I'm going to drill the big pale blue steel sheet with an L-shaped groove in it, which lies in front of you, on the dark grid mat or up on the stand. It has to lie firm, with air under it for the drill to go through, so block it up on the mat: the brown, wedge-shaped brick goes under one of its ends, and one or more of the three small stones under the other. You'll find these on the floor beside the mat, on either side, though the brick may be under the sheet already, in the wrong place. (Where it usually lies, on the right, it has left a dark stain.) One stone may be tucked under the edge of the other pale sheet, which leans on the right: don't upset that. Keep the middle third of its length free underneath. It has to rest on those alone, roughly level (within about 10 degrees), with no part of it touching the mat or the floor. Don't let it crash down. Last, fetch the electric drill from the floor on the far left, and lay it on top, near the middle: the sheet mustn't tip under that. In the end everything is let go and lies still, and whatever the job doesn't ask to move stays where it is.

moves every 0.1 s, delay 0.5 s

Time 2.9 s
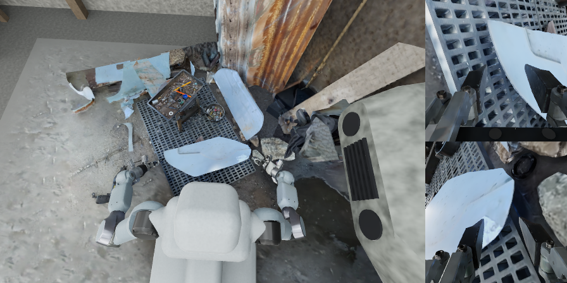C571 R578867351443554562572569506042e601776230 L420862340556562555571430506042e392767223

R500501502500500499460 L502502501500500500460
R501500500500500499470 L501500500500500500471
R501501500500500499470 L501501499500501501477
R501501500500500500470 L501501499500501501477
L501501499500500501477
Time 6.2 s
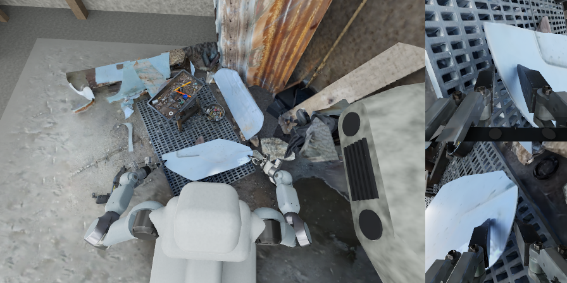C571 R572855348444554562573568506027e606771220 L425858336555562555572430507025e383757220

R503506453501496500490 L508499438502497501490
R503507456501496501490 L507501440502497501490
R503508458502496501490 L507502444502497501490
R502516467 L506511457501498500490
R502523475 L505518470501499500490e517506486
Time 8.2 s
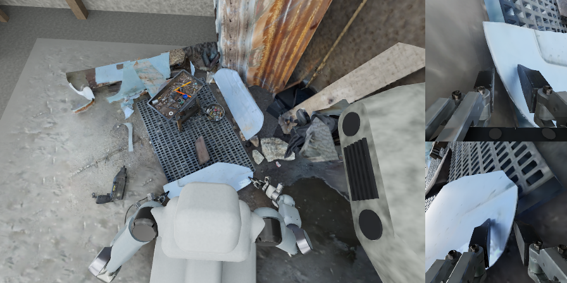C571 R574874313436546561569569521031e604770212 L430876285549557566572431507029e396753193

R504505496 L492504499
R503505496 L493503499
R503505496 L493503499
R503504497 L495503498
R502504497 L496502498
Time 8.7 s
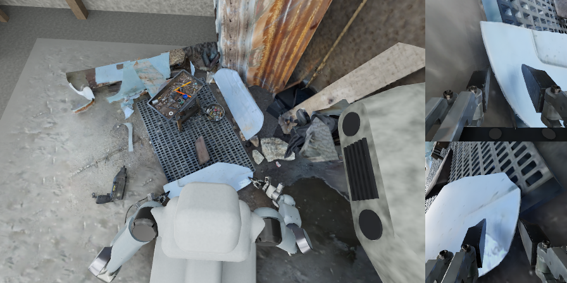C571 R575874313435545561569569522037e604770213 L430875285549556566571430506035e396753193

R501503498 L498501499
R501502499
R500501499
hold
hold
hold
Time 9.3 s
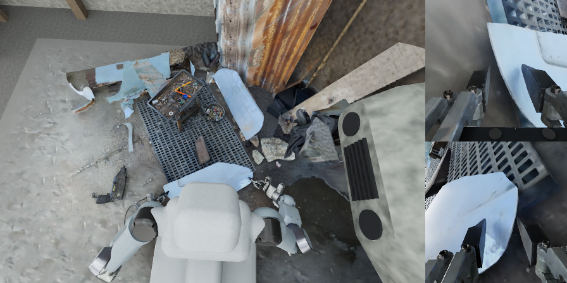C571 R575875313435546561569569521037e604770213 L428876285548557567572431507035e396753193

R503499498 L495499499
R505499497 L490498498
R511497494 L485492496
R517496492 L484486495
R520490495 L490473497
R519485499 L496463500500501500500
R518478505500500498500 L507463509498501502500
R518475508500499497500 L515468517497500504500
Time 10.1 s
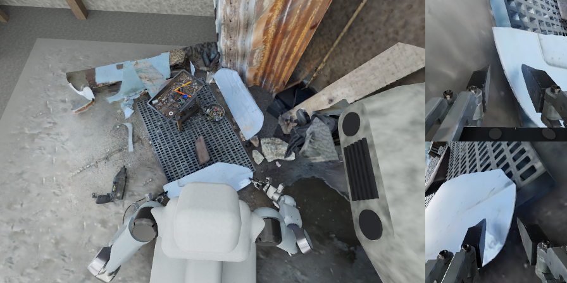C571 R576875312435546560569569521037e605769213 L425875285548557567572431508035e394752193

R515478514502496493500 L532474530497500505540e501491493
R512486518503494488500 L541481538495500507540e506506498
R508490522503493485540 L548481547495500507540
R506492524503492483540 L550481550495500507536
R504493525504491482536 L552482549495500507525
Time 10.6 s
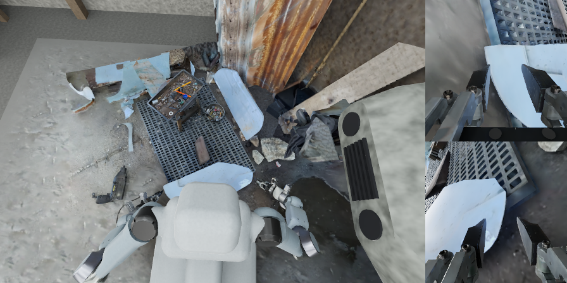C571 R585868310436548560570568520037e610764210 L421862286545561565574434510035e389741189

R504492526504490482517 L552482549495500507513
R504493526503491483507 L551482550495500507500
R505493527504491483500e505498512 L551483551495499507500
R504493526504491483500 L551483551495499507500
R504492527503492483500 L551483550495500507500e536551564
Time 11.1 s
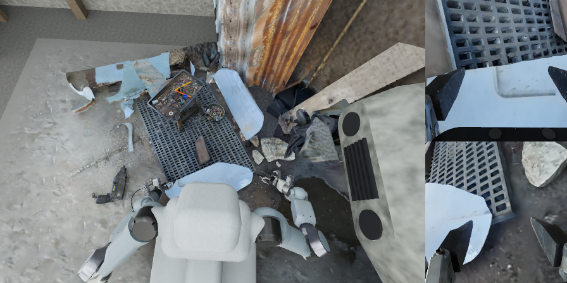C571 R592864319444563554583547531073e617758212 L440856303533576557584449520093e392747192

R504492525503492484500 L548484550495500508500e535543573
R502493523503492486500 L546487549494501508500
R502495517502494489500 L542489541495500506500
R501495515502495491500 L533491535496500505500
R501497510502497494500 L523496522497500504500e508503546
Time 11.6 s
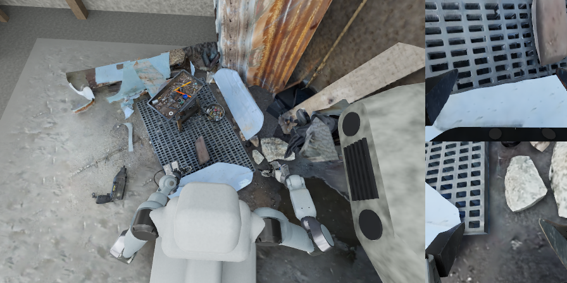C571 R596862331460577549587516546084e621755218 L463850325517587546590467528101e409773209

R500497507501498497500 L514497515498500503500e491498539
R500499503 L504499507
R500498502 L503499504
hold
hold
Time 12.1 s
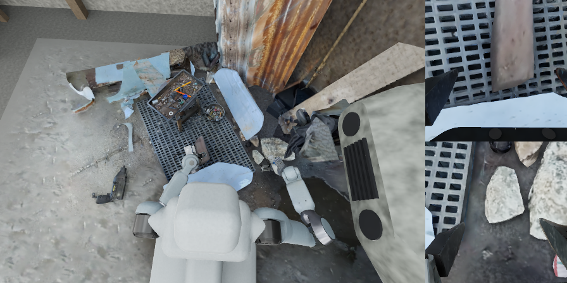C571 R598860340473584548583495556084e623754224 L482845343506593537593481532101e430788238

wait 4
R499503503 L501504502
R498507505 L502509504500500502500
R495517509500499500500 L504520509499500505500e496496525
R492524513 L507529512497501507500e498495535
R490531517500498500500 L503538517497502510500
R489535520500497500500 L505544519496501510500
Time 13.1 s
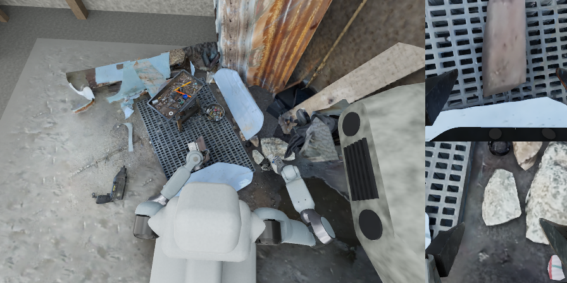C571 R598860341474584548582493557084e623755225 L485845346503593536594484531101e428787248

R491533518 L503543515497501507500e512494532
R492529516 L497538513498500504500e501493527
R495522512 L492530510
R495516509 L494523508
R498511506 L498516505
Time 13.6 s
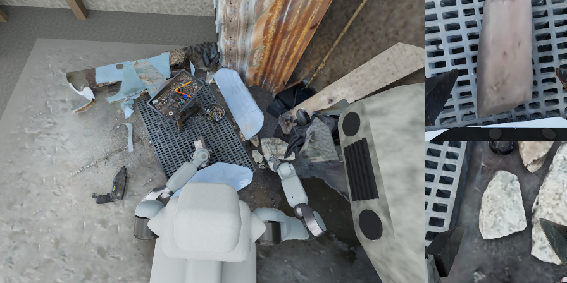C571 R595871347473584547580493559084e618762233 L487858352493594534595496531101e431786259

R496509505 L498512503e495495510
R498506502500500500460 L500506502500500500460e493496508
R498502501500500500460 L497501502501501501460
R500503498500500500460 L500500501501501499460
R500504497500500500460 L500500501500501499460
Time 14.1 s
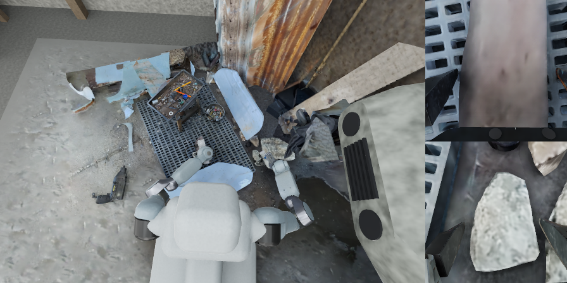C571 R592882354472584546580493560084e610769243 L487873358489594532595501531101e435784269

R500504497500500500460 L500500501500500500460
R500504497499500500460
R500500497 L500498501
R500495497 L500496501
R500483497 L500490501
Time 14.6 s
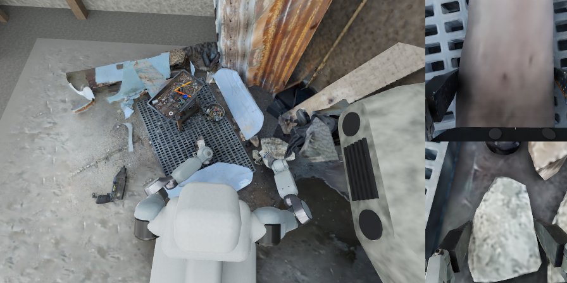C571 R591883355472584547580493560068e609770244 L487876359489594532595501530092e434783272

R499470501 L501484501
R498463505 L502481503e490496505
R497463505 L503481503e489495507
R497473503e506495490 L501484505
R498482503e502498493 L503488504
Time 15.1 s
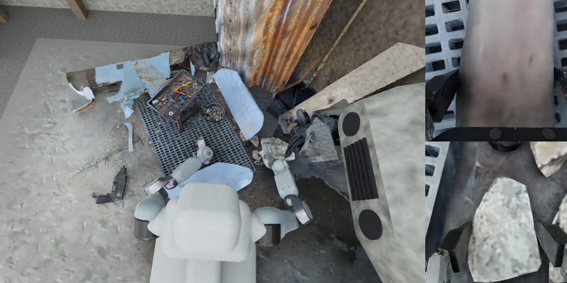C571 R591882354472585546580494560069e610769243 L486875358488594531595502531092e433783272

R498491503 L502493503
R499495503 L501496503
R500496503 L501496503
R500496503 L501496503
R500497503 L501496503
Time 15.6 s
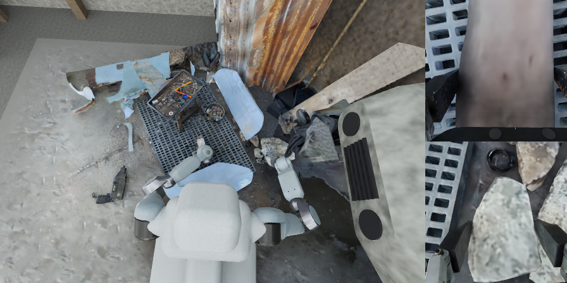C571 R591869354472584546580494560069e615765238 L486869358488594531595502531092e431781273

R500498502 L501496503
R500498501 L501497502
R500498501
hold
hold
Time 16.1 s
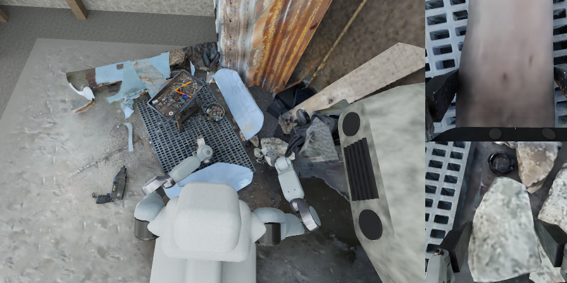C571 R591867354472584546580494560069e615765237 L486868358488594531595502531092e430781273

hold
R496501500 L495500498
R492501500 L491500496
R483501500500501500490 L480500489
R475502500 L473500483
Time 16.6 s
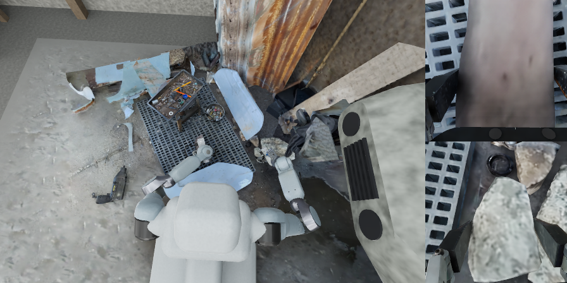C571 R591867354472584546580494560068e615765237 L487868359489594532595501531092e430781273

R462502501500501500490 L461500478500499500490
R456502501500502500490 L456499474
R448502501500502501490 L451498472500498499490
R447503501 L450497472
R445502501500502500490 L453497473
R446501502 L455498474500499500490e467484468
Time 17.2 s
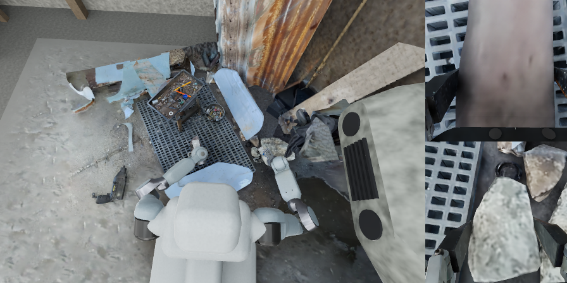C571 R584867355473584547581493558068e613767237 L476867355488594532595502531092e421780268

R448500502500501501490 L465502479e478488473
R453501502500502500490 L473506483
R466505503 L485513489
R475509502 L492519494
R491512502 L498519496
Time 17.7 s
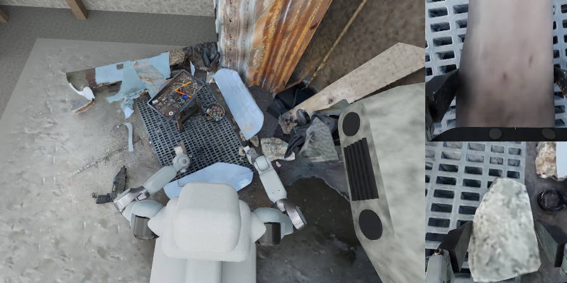C571 R560868357475584548583493555068e602775238 L450866342487594532594501533092e400774255

R496512501 L499517495
R499510500 L500514497
R499509500 L499512498
R499505501500500500514 L500507498500499500514
R499502501500500500514e503498504 L499503499500499500510
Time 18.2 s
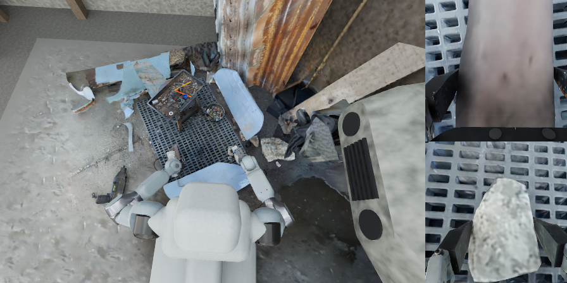C571 R542871358476584549585494553068e591781240 L440870338488594532594501533092e394770248

R499501501500500500512e504498503 L500502498499500500508
R500502499 L500503497
R500502498 L500503497
R500502498 L500504496
R500502499 L500503496
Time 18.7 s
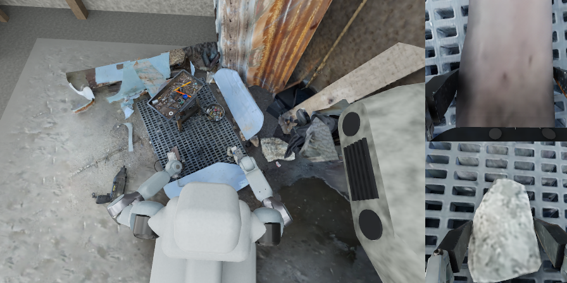C571 R542874359476584549585494553073e590782241 L440875337487594532594501534095e395771248

R500502499 L500503497
L500502498
hold
hold
hold
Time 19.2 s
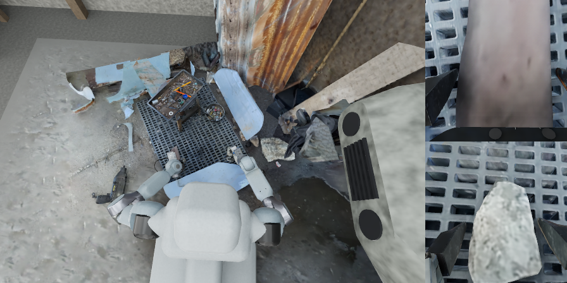C571 R541874359476584549585494553081e591781242 L440875338487594532594501534100e395771249

R500495500 L500495499
R500490500 L500490500
R501478500 L500477502
R503470498 L500467503
R508472491500502504500 L499465499502500498500
R513480483499504508500 L499468494503500496500
R525492469497506512460 L493480480505501493460
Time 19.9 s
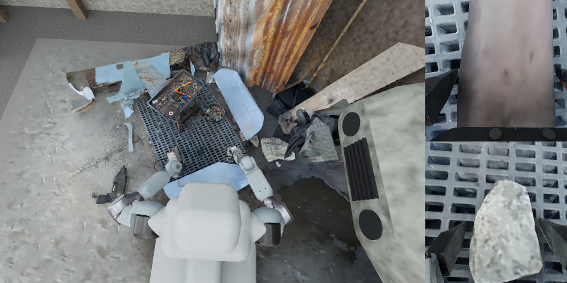C571 R541874359476584549585493553081e591781241 L440875336487594531594502534100e395771248

R532497462497507515460e530479461 L491489471507501490460e470468461
R541502454496509515470e533473458 L485497454507501488460e466453453
R542502452496509516489 L485499447508502485470
R540501450495509517500 L480501441508503485482
R543502450495509516500 L479501440508502485492
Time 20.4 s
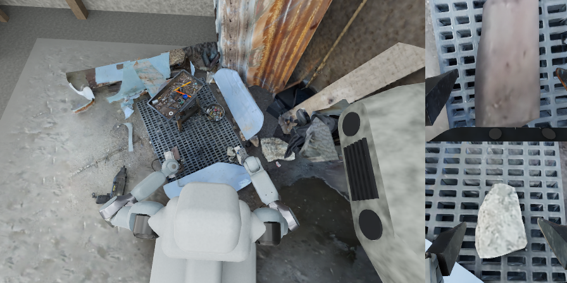C571 R545862354471582549587501550076e597778234 L439861334492594533594496534096e387764244

R544503451496509516500 L479503438507502485500
R545504450495509517500 L477505437507502485500e492463481
R545505451494509516500 L475505439507502486500e500479477
R545505453495509515500 L473506442507501487500
R538504460496508513500 L477505452506501489500
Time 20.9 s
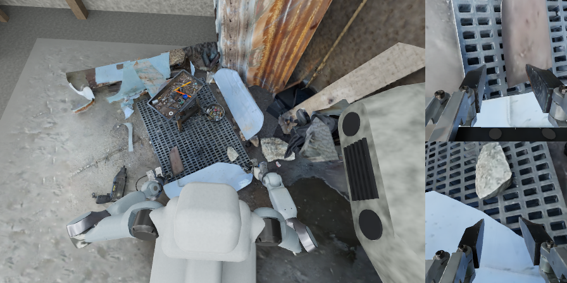C571 R562861331453573550588532535041e609766213 L432859312518586548590465528043e370738226

R533504466496507510500 L479506460505500491500
R522502478498505507500 L485504475503500495500
R515502486498503504500 L489505483501500498500
R508500494 L496500495
R504500498 L498501499
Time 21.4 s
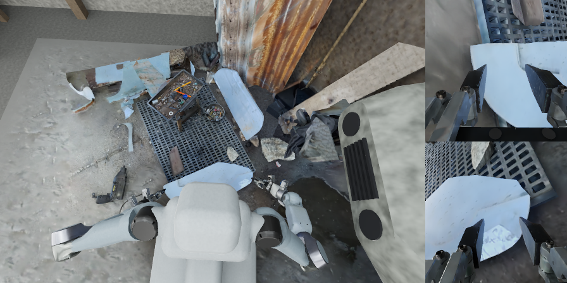C571 R581861307439559554577561520041e613757201 L424859284545568558575436517042e367724217

R502499499
hold
hold
hold
hold
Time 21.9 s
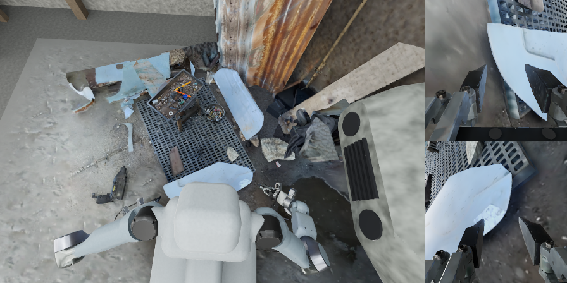C571 R588862299437554556572569514041e613755199 L419860274550562560570430514042e369726212

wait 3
R497504503 L501504503
R494508505 L503508506
R486517510 L508518511
R480525514 L512527516
R476525519 L515528522
R476523521 L515526524
R481518518 L512519521
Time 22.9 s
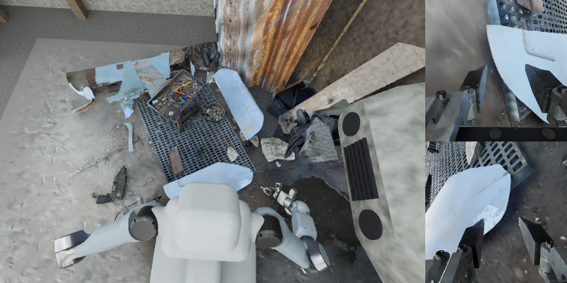C571 R588863299437554556572569514041e613756199 L419861275550562561570430514042e370728211

R484514514 L509515516
R490510510 L506511510
R491507508 L506508507
R496505504501500500460 L503505503500500500460
R497502502501500500460 L501502500500500500460
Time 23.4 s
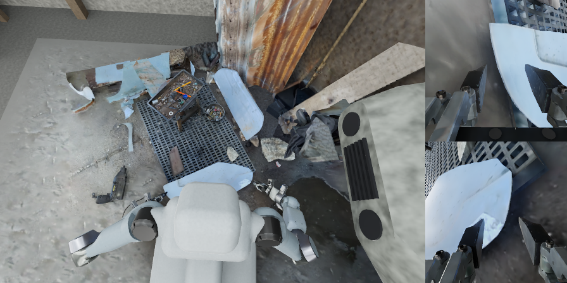C571 R578873307437554556571569513041e607765206 L426873284550562561570430514042e376741210

R499502500500500499471 L499501498499500500470
R499502500500500499474 L499502498499500500472
R499502500500500499474 L499502498499500501472
R499502500500500499474 L499502498500500501472
R499497500 L499497498
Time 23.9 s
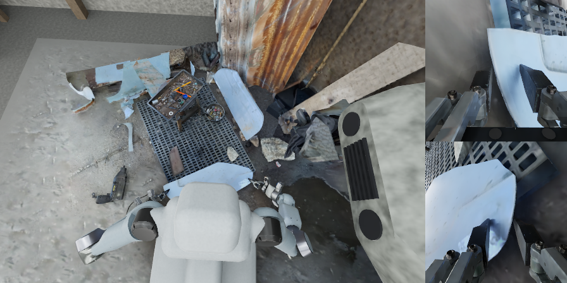C571 R574877311437554556571569514027e604769210 L429877288550561561570430514030e379747211

R499492500 L499492498
R499481500 L500482499
R501470504 L501474503
R501461505 L501467505e488474496
R500456504 L501463504e487470497
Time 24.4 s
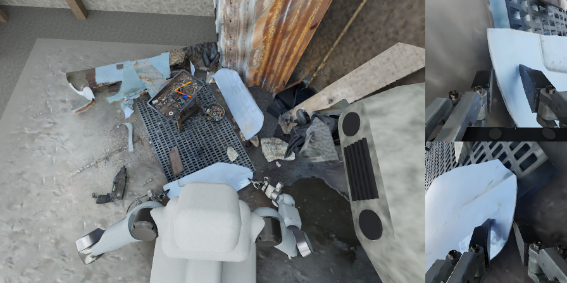C571 R574877311437554556572568514026e604769209 L429877288550561561570430514029e379746211

R499465505 L501471503
R499475505e502492491 L501480503
R499486503 L501490501
R499492504 L500495502
R499496504 L500498502
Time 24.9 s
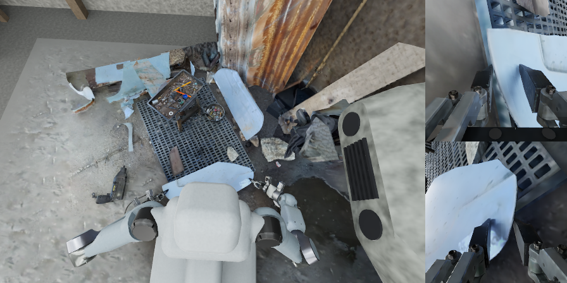C571 R574866309438556555572568512026e607763203 L429867287550562560570430514029e374738211

R499496504 L500498503
R499496504 L500498503
R499496504 L500498503
R499496504 L500498502
R499497503 L500499502
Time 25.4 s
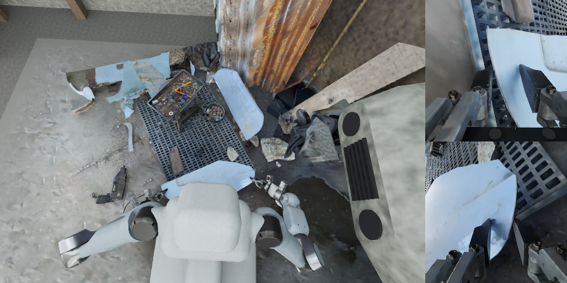C571 R574859310438555556572568513026e609759199 L429860287550562561570430514029e371731211

R499497502
R500498501
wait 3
R498500505 L499500505499501500490
R497500509499501501490 L497500511
R493502520 L493498527499502500490
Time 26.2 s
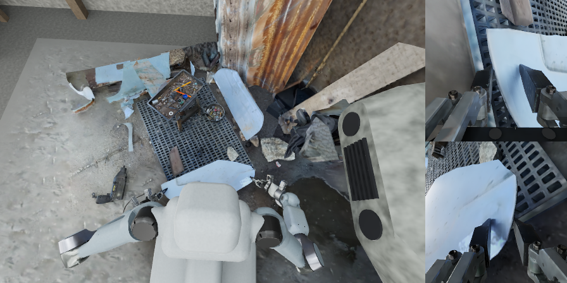C571 R574858311438555556572568514026e609760199 L429860288550562561570430514029e371731212

R491503528498502500490 L490498539
R488502538498502500490 L486496554500502500490
R486502543498502500490 L485496560500502500490
R485502545499503501490 L483495565500503501490
R485503544498503501490 L484495564e506525519
R485504542498503500490e497512534 L484496561500502501490e509528520
R486502542498502500490e499508535 L485497560499502500490
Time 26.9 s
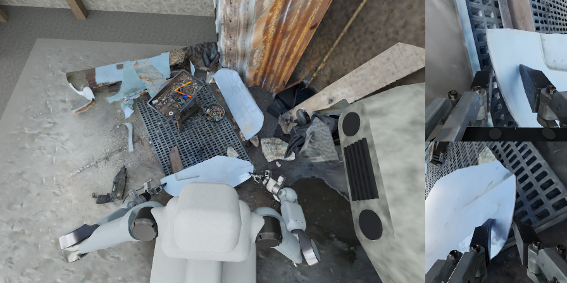C571 R572858320439555557572569511025e607764204 L426860299551564558570430514029e370733217

R488510530 L488504548
R491518522499501500490 L492512536
R495526508 L496520517
R497526502e498502517 L498519509500500499490
R499521498e503499513 L501515503
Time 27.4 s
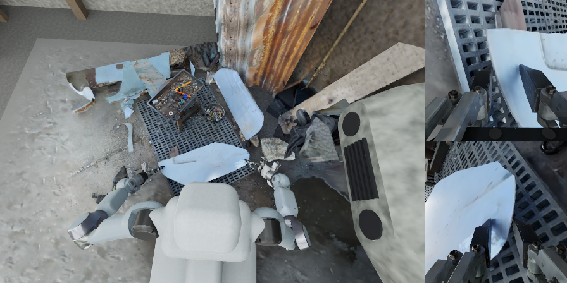C571 R566859343442556559572570505025e603772219 L419860329553566553572432512029e373744227

R500516497 L502510502
R501512497 L502507502
R500511498 L502506503
R500508498499499499514 L501503503501500500514
R501505498499499499513 L500499503501500500511
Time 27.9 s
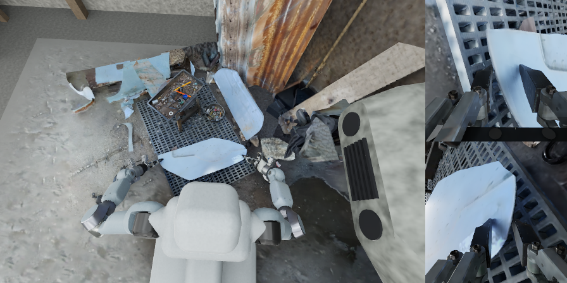C571 R563867352442556559571570503024e601776230 L416867341554566552573432511029e378754236

R503504499499500500510 L498498502500499499509
R507507496 L496499500
R506507495e507496503 L497500500
R504506496e507496502
R502508494
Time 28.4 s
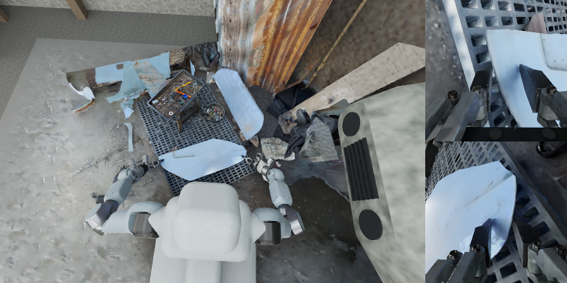C571 R563870352442556559571570504029e601776233 L416871341554566552573432511034e380757238

R501507495
R502507495
R502507495
R502505496
R501504497
